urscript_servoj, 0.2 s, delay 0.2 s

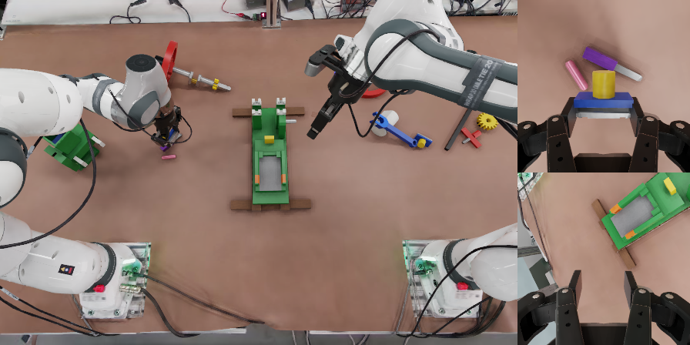R joints 28 -9 13 -121 34 110 -25, 300 -97 355, -32 37 -87, 74 -48 -47, 46. L joints -13 8 -10 -141 4 142 -93, 419 348 84, -8 6 -99, 91 -39 -10, 56. Camera -47 30 1042, 33 2 -94, -1 -100 -3
servoj([0.4972, -0.1638, 0.2245, -2.1204, 0.5861, 1.9146, -0.4376]) # right
rq_move(120) # right
servoj([-0.2210, 0.1415, -0.1741, -2.4549, 0.0644, 2.4813, -1.6202]) # left
rq_move(91) # left

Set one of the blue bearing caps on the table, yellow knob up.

servoj([0.4993, -0.1605, 0.2283, -2.1198, 0.5843, 1.9263, -0.4359]) # right
rq_move(121) # right
servoj([-0.3409, 0.0254, -0.2672, -2.5389, 0.2830, 2.4900, -1.7259]) # left
rq_move(209) # left
